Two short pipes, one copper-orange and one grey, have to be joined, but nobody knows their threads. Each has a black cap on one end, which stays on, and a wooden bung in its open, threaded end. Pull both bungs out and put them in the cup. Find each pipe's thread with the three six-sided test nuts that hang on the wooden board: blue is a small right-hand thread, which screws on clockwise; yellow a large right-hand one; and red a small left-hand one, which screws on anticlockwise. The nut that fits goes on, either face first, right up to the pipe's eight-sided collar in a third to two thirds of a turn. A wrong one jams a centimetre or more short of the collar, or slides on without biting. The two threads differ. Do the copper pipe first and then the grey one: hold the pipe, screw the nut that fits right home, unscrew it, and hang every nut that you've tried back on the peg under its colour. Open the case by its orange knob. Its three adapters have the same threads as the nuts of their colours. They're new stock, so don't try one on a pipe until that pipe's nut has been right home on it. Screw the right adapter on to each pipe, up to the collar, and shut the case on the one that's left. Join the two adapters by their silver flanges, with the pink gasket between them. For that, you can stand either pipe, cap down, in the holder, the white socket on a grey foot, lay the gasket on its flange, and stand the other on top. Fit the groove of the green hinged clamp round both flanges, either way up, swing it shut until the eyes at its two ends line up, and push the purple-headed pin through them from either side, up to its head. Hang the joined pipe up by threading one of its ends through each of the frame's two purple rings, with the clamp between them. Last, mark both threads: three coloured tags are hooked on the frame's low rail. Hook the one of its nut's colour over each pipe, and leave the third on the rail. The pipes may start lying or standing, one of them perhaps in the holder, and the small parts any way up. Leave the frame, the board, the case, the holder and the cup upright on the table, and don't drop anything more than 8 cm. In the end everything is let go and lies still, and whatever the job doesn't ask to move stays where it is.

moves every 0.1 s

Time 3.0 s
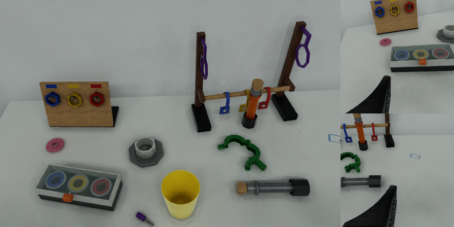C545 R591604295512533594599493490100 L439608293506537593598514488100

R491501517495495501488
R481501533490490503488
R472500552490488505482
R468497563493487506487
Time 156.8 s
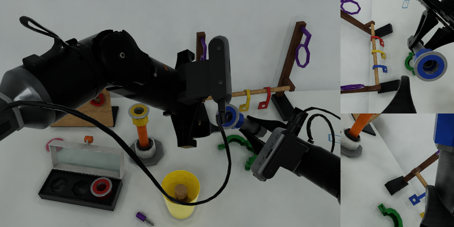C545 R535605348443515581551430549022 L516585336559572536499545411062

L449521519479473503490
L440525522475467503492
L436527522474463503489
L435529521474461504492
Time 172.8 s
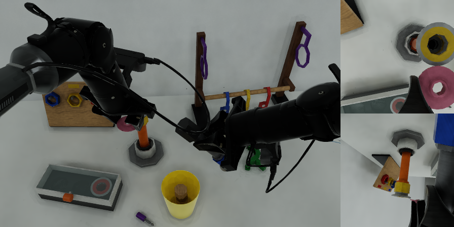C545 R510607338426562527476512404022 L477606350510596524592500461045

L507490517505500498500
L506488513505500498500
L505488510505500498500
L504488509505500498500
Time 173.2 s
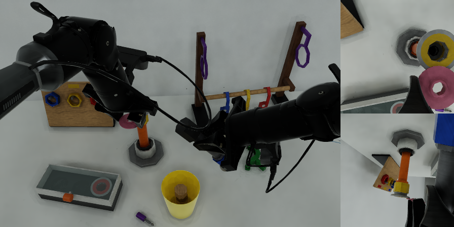C545 R510607338426562527476512404022 L477606351510596525592500461045

L504488509505500498500
L504488509505500498500
L504489508504500498500
L503492506503500498500
L502495504
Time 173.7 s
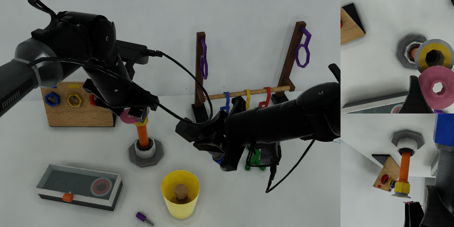C545 R510607338426562527476512404022 L478604353511596527592500461045

L501498502
L501498501
hold
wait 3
L503500505
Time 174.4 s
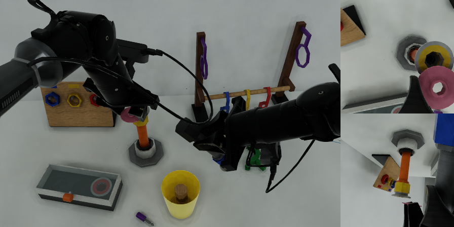C545 R510607338426562527476512404022 L478603354512595528592500461045

L505501510
L506502513
L506505513
L504507509
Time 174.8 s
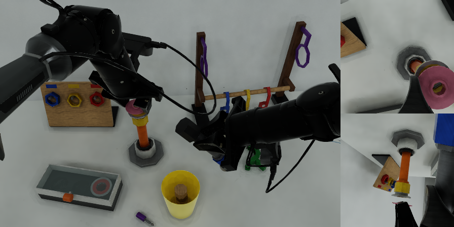C545 R510607338426562527476512404022 L480603359513594530592500461045

L503509505
L501509500
L500509498
L500506498
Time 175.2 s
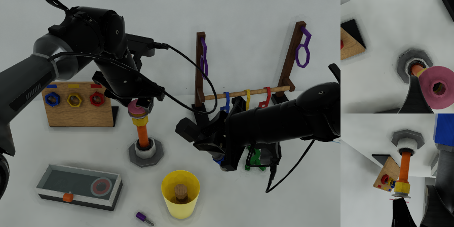C545 R510607338426562527476512404022 L481605360512595529592500461045

L500505497
L500505497
L500505497
L500505497499499501514
L500505498
L500504498499500500496
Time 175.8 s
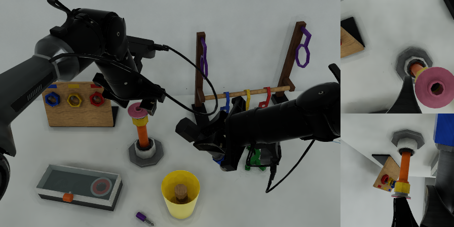C545 R510607338426562527476512404022 L481606360512595529592500461055

L500502499500500500491
hold
hold
hold
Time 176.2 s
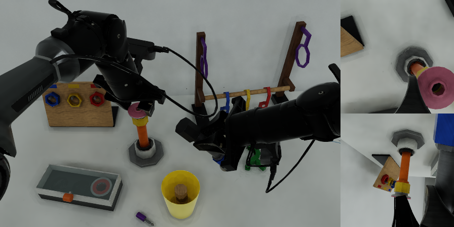C545 R510607338426562527476512404022 L481606360512595528592500462048

hold
L499499500500500500505
L500499500500500500505
hold
hold
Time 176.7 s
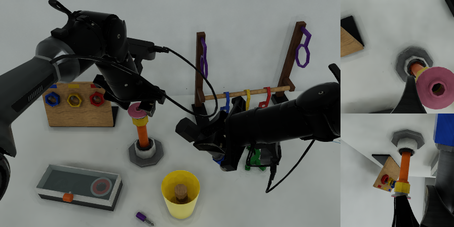C545 R510607338426562527476512404022 L481606360512595528592500462052

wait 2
L498492498500500500508
L497485496500500500508
L496479494500500500505
L495474493
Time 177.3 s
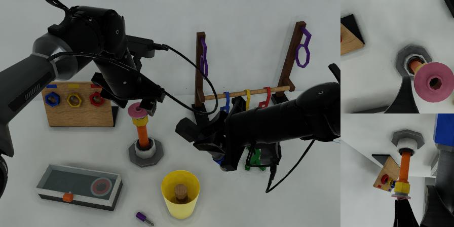C545 R510607338426562527476512404022 L481604358512595528592500461060

L496479495
L497487497
L498492499
L499494499
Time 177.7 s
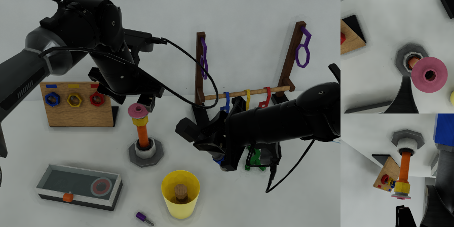C545 R510607338426562527476512404022 L480601358512595528592500461061

L499495499
L499495500
L499495500
L499496500
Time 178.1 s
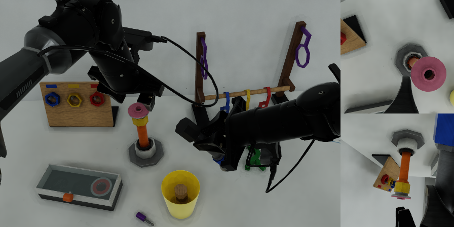C545 R510607338426562527476512404022 L480600358512595528592500461061

L499498500
hold
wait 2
L506493488506495492500
L513485476513490483500
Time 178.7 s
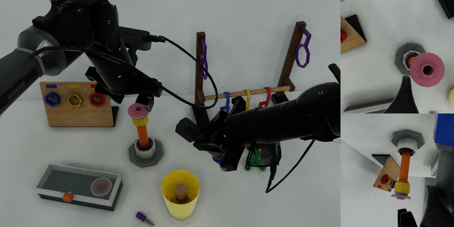C545 R510607338426562527476512404022 L480598355514594531593498463061

L522480463520485473500
L529479457525483466500
L532485455526485461500
L530491458525487459500
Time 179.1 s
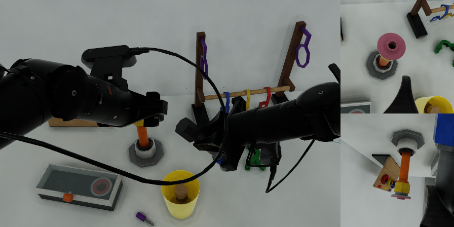C545 R510607338426562527476512404022 L488592340536573558593473476061

L526498467522490462500
L523502474520492464500
L520505482516494469500
L520507485513498472500
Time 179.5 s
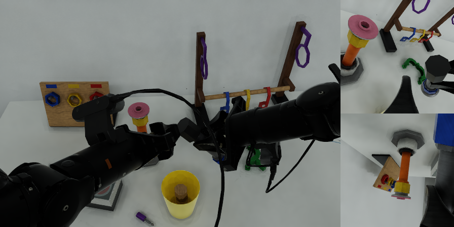C545 R510607338426562527476512404022 L494594332549546574582448478061

L518507489510501479500
L515512493506502484500
L511510495503502491500
L507508496501501496500
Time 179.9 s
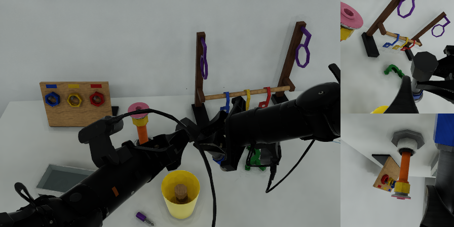C545 R510607338426562527476512404022 L499595330557527578570434472061

L504506497
L502507498
L501508498
L501508498
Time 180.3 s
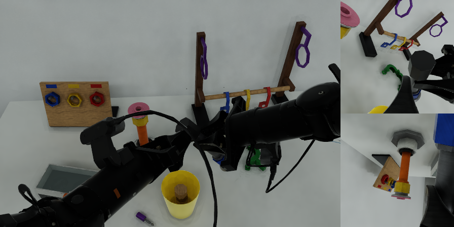C545 R510607338426562527476512404022 L500595329557526578569434471061

L501507499
L500504499
hold
hold
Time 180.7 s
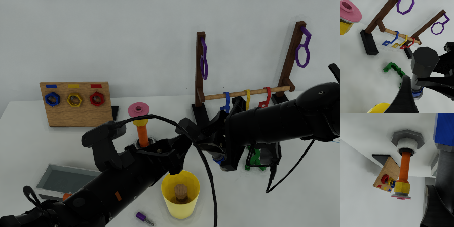C545 R510607338426562527476512404022 L500596329557527578570434472061

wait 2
L504502507499499500500
L509504515497497500500
L514504522496495500500
L516504525495495500500
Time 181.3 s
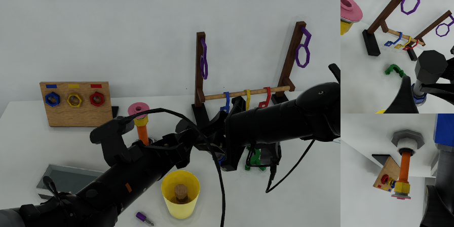C545 R510607338426562527476512404022 L502598333555529579571434475061

L515505523495495500500
L513505520495496500500
L510503515496497500500
L508501511497498500500
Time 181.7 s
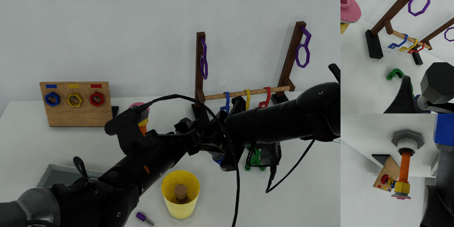C545 R510607338426562527476512404022 L506601340550533580572433483061

L506500507498499500489
L504499503499499500489
L503498502500500500494
L503498501
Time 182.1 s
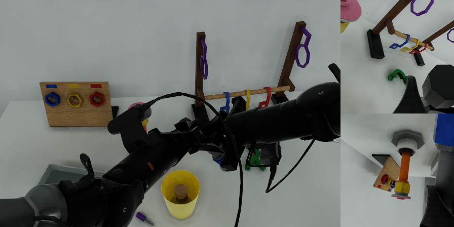C545 R510607338426562527476512404022 L506601341549534580572433484051

L503497501
L503497502
L502497501500500499492
L501499500500500500492
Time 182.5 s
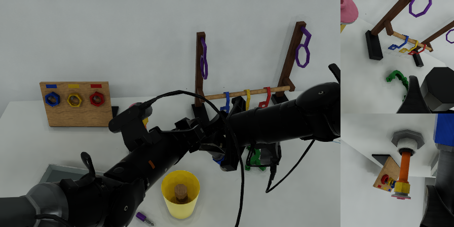C545 R510607338426562527476512404022 L507601341549533580572433484045

hold
hold
hold
hold
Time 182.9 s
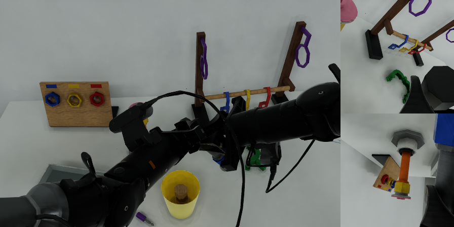C545 R510607338426562527476512404022 L507601341549534580572433484043

L500499501500500500460
L500499501500500500460
L500500501500500500467
L500500500500500500467
L500500500500500500467
L499500501
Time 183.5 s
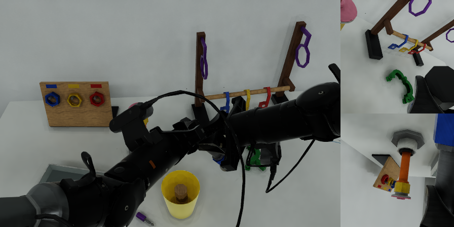C545 R510607338426562527476512404022 L507601341549534580572433484033

R500500500500500500524
R501500500500500500524
R501501500500500500518
R501502499 L500495501
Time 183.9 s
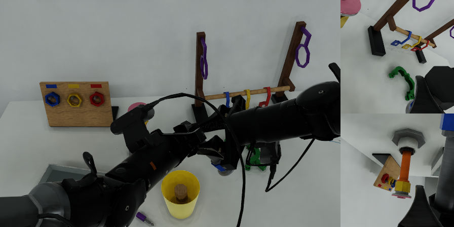C545 R510607338426562527476513404044 L507603340549536579573434485033

R501502499 L500493501
R501502499 L500493501
R501502499 L500494501
R508495496 L500494501
